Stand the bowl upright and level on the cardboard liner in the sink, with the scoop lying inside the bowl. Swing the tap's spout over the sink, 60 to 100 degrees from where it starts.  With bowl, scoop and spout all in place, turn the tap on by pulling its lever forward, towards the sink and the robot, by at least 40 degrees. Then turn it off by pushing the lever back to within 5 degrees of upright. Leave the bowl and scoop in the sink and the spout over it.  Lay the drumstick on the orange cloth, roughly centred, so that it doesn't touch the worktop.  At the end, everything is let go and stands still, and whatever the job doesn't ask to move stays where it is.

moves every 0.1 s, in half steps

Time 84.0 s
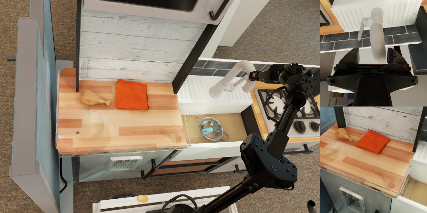C558 R617632362492582557400495494049

R502490493
R502492493
R503492495
R501490496
R501494496
R501496498
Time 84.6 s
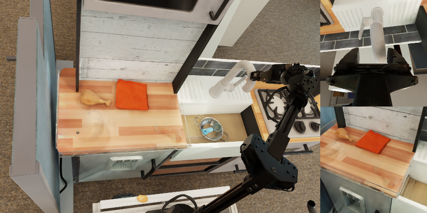C558 R617630362493581558400495494049

hold
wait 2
R510498505499498498500
R520498511499498496500
R545496525500496494500
R561502532498494492500
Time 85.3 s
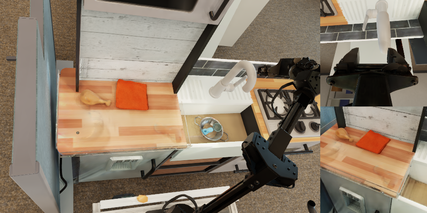C558 R621624364494580560400499491049

R556514528496498495500
R539540535499496502494
R528554548502492506494
R518550541502494508492
R508566529503496510494
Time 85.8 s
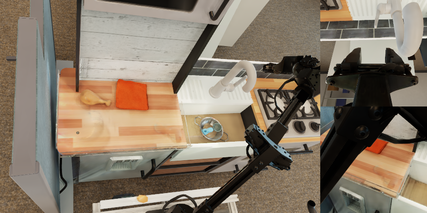C558 R629631373490578561401498485040

R503572524505496509500
R501576527505496509500
R496590524502496514500
R490594522502496514500
R490584517503496512500
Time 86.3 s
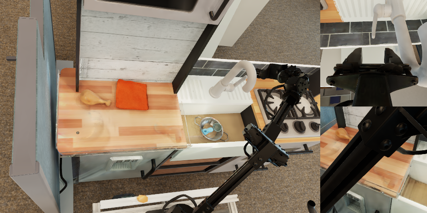C558 R627646379480573566403491479038

R494556508500498508500
R492546509500500506500
R491546511502500506500
R488550510500498506500
R490548509
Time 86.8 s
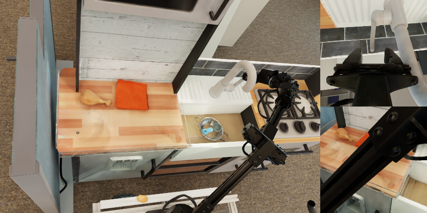C558 R626654381475570567403487477038

R494542508
R493536506
R491532507
R492530509
R490532509
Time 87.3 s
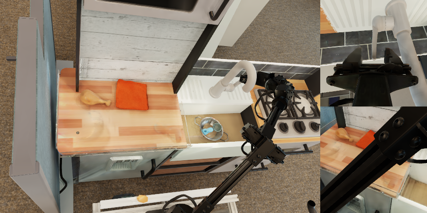C558 R626659381475570567403487478038

R492534509
R491526507
R493522506498500501494
R493518504498500501494
R493514504498500501488
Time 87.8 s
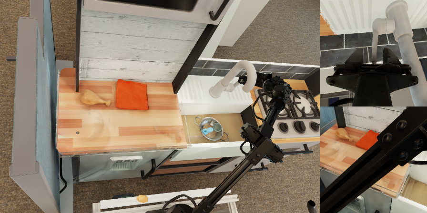C558 R626661382475570567403487478031

R493514504498500501488
R493516504498500501488
R493512504498500501488
R498508501498500501489
R500504500500500500492
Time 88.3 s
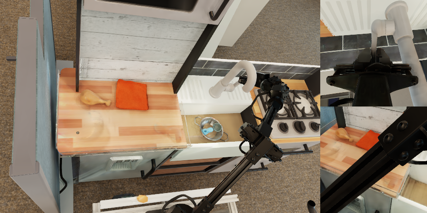C558 R625662383475570567403487478011

R500504500500500500494
R500502500500500500495
R500500500500500500495
R502502499500500500504
hold
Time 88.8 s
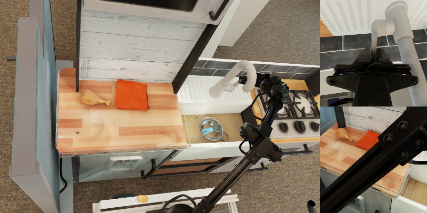C558 R625662383475570567403487478011

hold
hold
R500500494513500502500
R502500485526500505500
R507500481535502505500
R505502482535502505500
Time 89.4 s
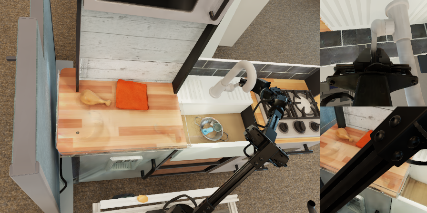C558 R625662381471554579404487475011

R505504482535502505500
R507506479537502504500
R505508480537502504500
R505508480537500504500
R503512482537498506500
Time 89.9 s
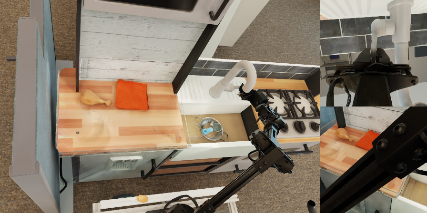C558 R626663377471523593404491472011

R504514484537500506500
R505514488521500502500
R504512491519500501500
R502510491526500503500
R504514491523500502500
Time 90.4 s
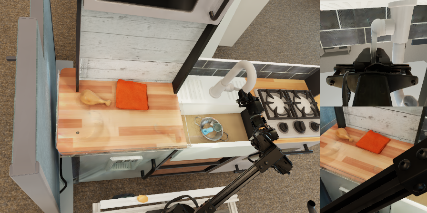C558 R626664374470498595405494470011

R502514491519498501500
R502512491521500502500
R502516491520500503500
R502514493511500501500
R501510498
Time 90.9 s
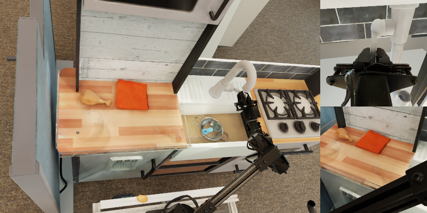C558 R627665373471484594405495470011

R500506500
R499506498
R501506498
R501506498
hold
R498504501
R498506499
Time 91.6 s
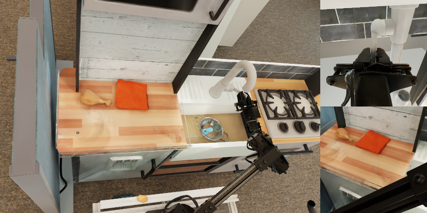C558 R627665373470483594405496469011

hold
hold
R499496504489498497500
R498490509476498495500
R499488513464500492500
R498486515462502492500
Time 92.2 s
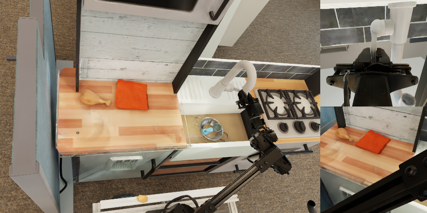C558 R626664374468499595406494468011

R498486513462504492500
R498488515464504492500
R497488518464502492500
R497488518462502492500
R495490520462502492500
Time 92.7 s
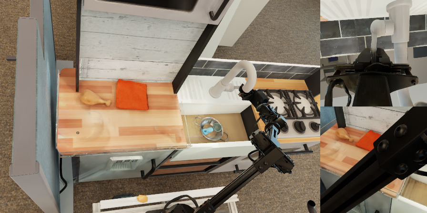C558 R626663377469531590405489471011

R497490520464502492500
R495492520467502493500
R495492520469502492500
R496492514482502495500
R496496514484500496500
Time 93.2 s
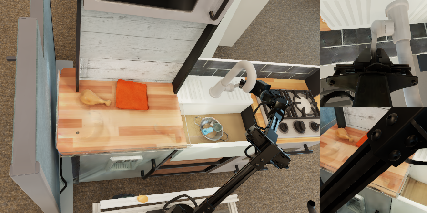C558 R625662380472556578404487476011

R496500514474500495500
R493502512479500498500
R496500514482500497500
R494500514479500498500
R494500514483500499500
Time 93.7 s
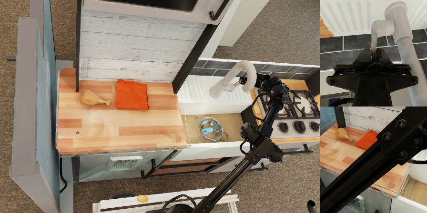C558 R625662382475571566403486479011

R496502509494502500500
R497502505
R497500503
R495500504
R495500504
R495500504
R497502503
hold
R496500501
hold
hold
R497498503
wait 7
R500498500500500500533
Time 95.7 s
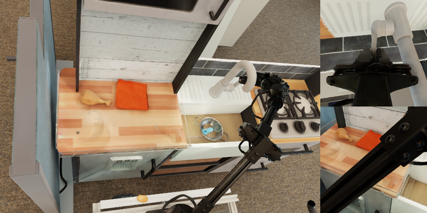C558 R625663383475572564403486479016

R500500500500500500533
R500498500500498500522
R508486498
R507488496
R508490498
R504494499
R506488492
R511482487
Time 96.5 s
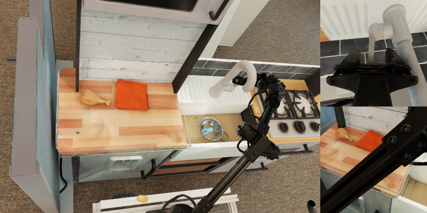C558 R623665383474573563404485478043

R515482479
R518478470
R518484461
R516490456
R517500451490498495500
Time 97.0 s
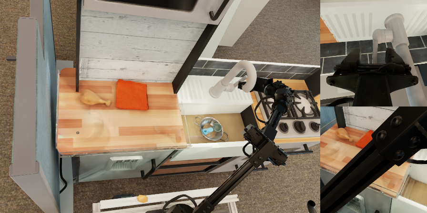C558 R627662376475574562403487477043

R519502449482492487500
R516508446474486482500
R515512444472486481500
R515514444472484481500
R513514444472484481500
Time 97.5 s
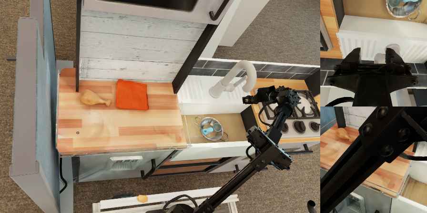C558 R632666363484590540406498467043

R513512444471486479500
R509512445471484479500
R503510451472484481500
R496508457472484481500
R483504461475484484500
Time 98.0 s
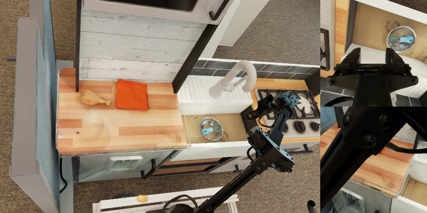C558 R636669350500599515411506456043

R472504467480484489500
R445498476490482495500
R427496479496482499500
R433492486500484500500
R431490493500484500500
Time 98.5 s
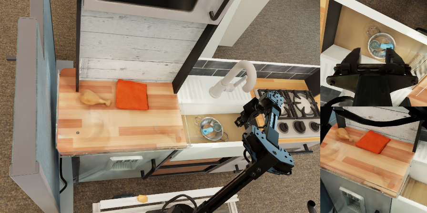C558 R623670344501600506417504444043

R426492494500486500500
R418492497500486500500
R441492498502488499500
R442494500502488499507
R431498499500488500507
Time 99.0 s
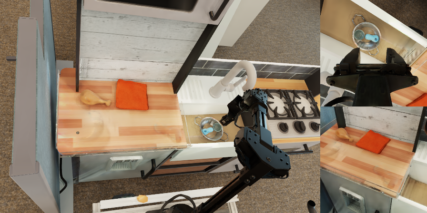C558 R608669343500600506423504436047

R420496498498486501500
R440494501500488500500
R440498503500488500500
R432500503500488500500
R418500505500484500500
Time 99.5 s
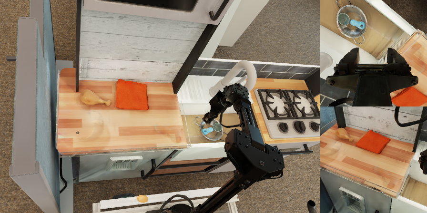C558 R592668344499600504429503429049

R438498503500486500500
R440498503500488500500
R432502501500488500500
R420502502500484500500
R440500503499486498500
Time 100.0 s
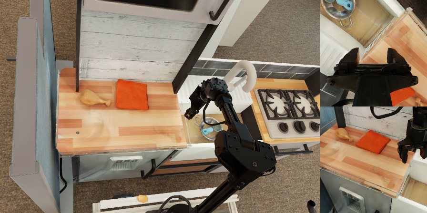C558 R577669345499600504437503422049

R440500501500488500500
R430502502500488500500
R419502500498484501500
R439502499498488501500
R442502500500488500500
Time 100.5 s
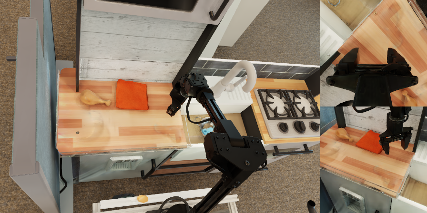C558 R562669346499600504444503417049

R430504502498486501500
R420504502498484501500
R440500503500488500500
R441506498496488499500
R432506501496488499500
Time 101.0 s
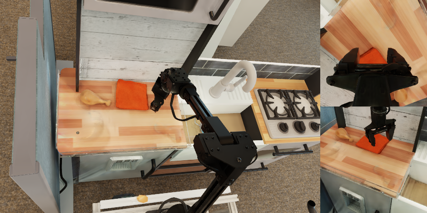C558 R547668348498600505451504413049

R421506502496486501500
R441508498496488501500
R441508496496488499500
R431508499496488499500
R419508500496486499500
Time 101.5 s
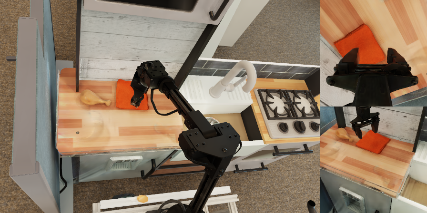C558 R531668349498600504460503408049

R441508496496488499500
R443506496498488501500
R431506499498488501500
R423508499496486499500
R443510496496488499500
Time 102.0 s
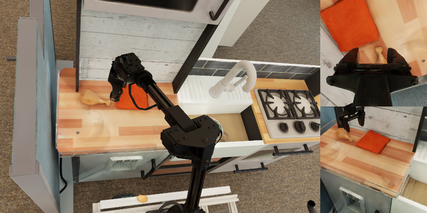C558 R516668350497600504470503405049

R450516494496490499500
R455516496496492499500
R455514496496492499500
R463516494496494499500
R469514494496496499500
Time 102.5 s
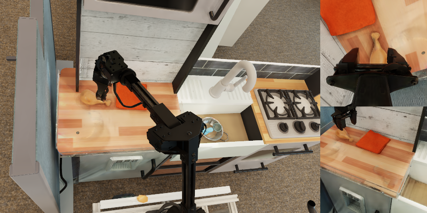C558 R507670351498600503476502403049

R477512494496496499500
R484510494
R490512495
R492516494
R493518496
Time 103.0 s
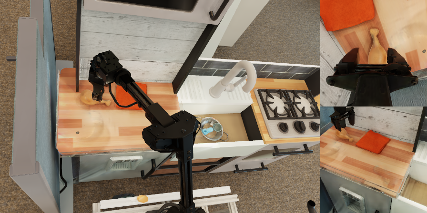C558 R504672351498600502477501403049

R493520496
R492516494
R493510496
R495506497
R495506497
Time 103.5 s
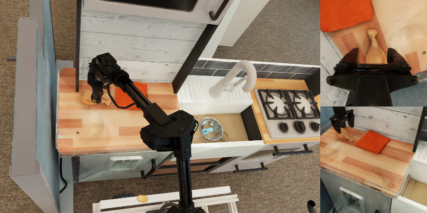C558 R504674350499600500477500403049

R493504496
R495504497
R498502499
hold
R499504498
hold
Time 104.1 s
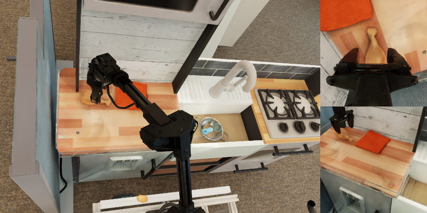C558 R504675350498600500477500403049

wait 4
R499510498
R502522493
R502534493
R504544491
R504542491
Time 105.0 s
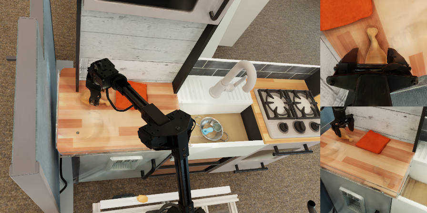C558 R503680350497600502477501403049

R505536494
R503520497499500498469
R503510497499500498469
R503504495499500498480
R505502496499500498482
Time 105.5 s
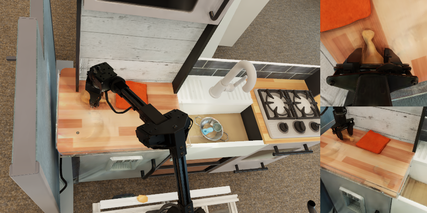C558 R503683350497600502477501403037

R505504496498498499482
R503504495499498498482
R503492497
R503480497
R501456498
R501438498
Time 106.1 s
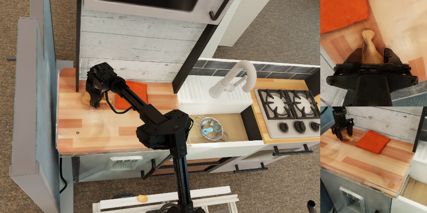C558 R504682349499600499477499403036

R499440502
R498448507
R498466507
R498478507
R497484505
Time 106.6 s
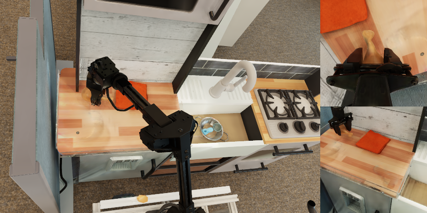C558 R504677348499600499477499403036

R499484504
R498484507
R500484506
R497486505
R499490502
hold
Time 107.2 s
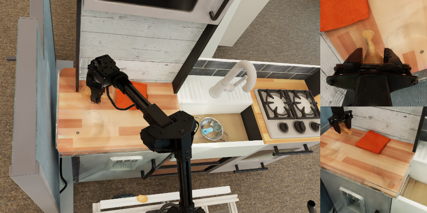C558 R503675349499600500477500403036

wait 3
R512500505498502501490
R524502510500504500490
R547502518500508500490
R570504526500512500490
R567506524500512500490
R570508528500514500490
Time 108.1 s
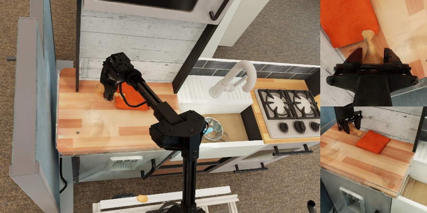C558 R514674353499600500472499404036

R572506527500514500490
R577506530501514502490
R554506520501510502490
R551512517500510500490
R549516517500510500490
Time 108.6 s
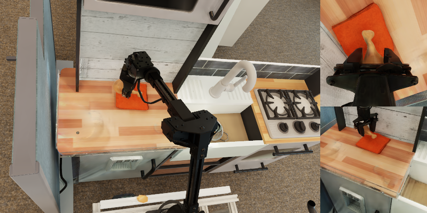C558 R527674358499600500465499406036

R546518514500510500490
R538516510500508500490
R524524505
R515532502
R513532501
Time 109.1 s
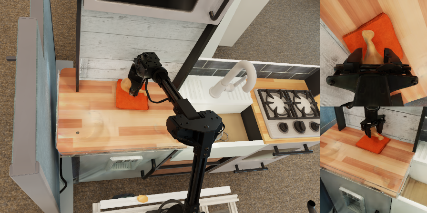C558 R532676361498600503462502408036

R515528500
R512526499
R510528497
R508528498
R507530496
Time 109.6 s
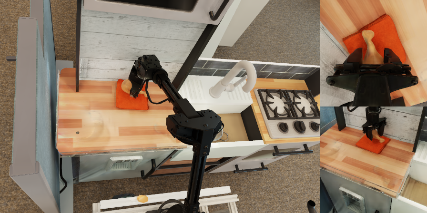C558 R533678361498600503461502408036

R507532496
R509526495
R507518496
R505514496
R507514496
R507516496
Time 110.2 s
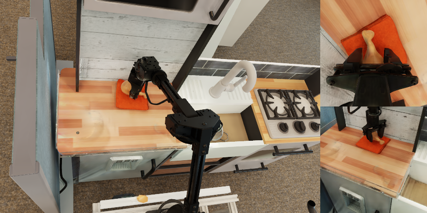C558 R533680361498600503462502408036

R505516496
R505510496
R505508496
R503508497
R504506499
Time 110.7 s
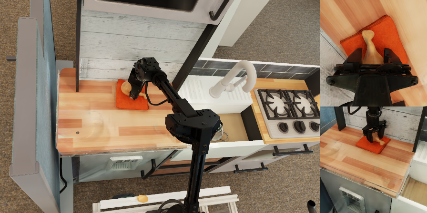C558 R533681361498600503462502408036

R504504499
R504504499
hold
R502504499
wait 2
R500502500500500500514
R500500500500500500514
R502500499500502500510
R495492504
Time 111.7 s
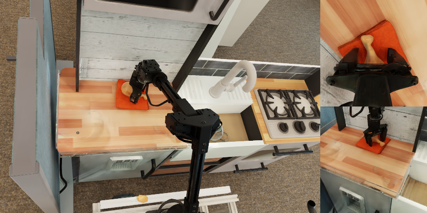C558 R535684360498600500461500408048

R493488504
R495490504
R494482502
R496472501
R499458498
R498438499
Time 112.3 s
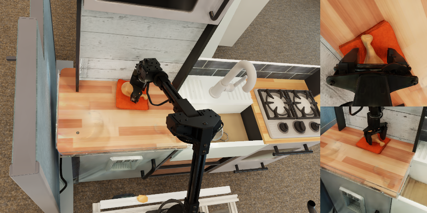C558 R535680360499600500461499408048

R500424492
R501418487
R499432490
R500454494
R499474496
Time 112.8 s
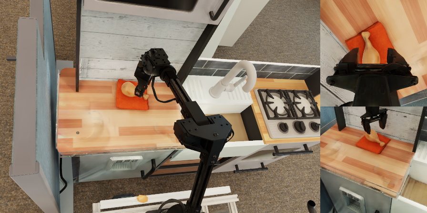C558 R536667358498600500461500408048

R500486500
R498490501
R498490499
R498490501
R498492501
R498492501
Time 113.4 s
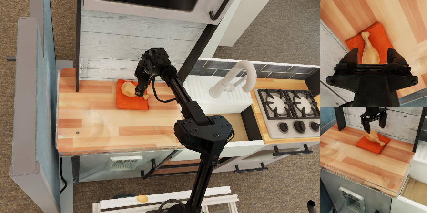C558 R536667357498600500460500408048

R498494501
R498496501
hold
hold
hold
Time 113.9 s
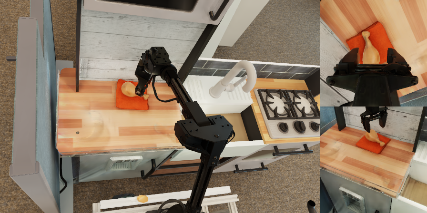C558 R536666357498600501460500408048

hold
hold
hold
hold
hold
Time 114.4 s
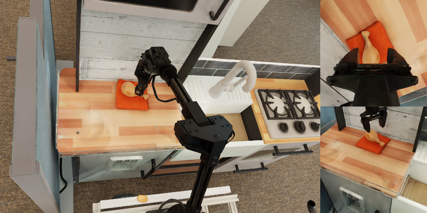C558 R535666357498600501460500408048

hold
hold
hold
hold
hold
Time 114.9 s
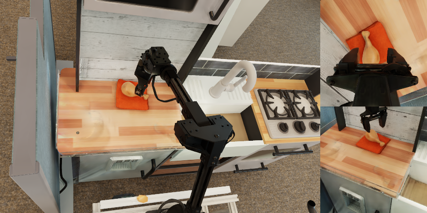C558 R535666357498600501460500408048

done
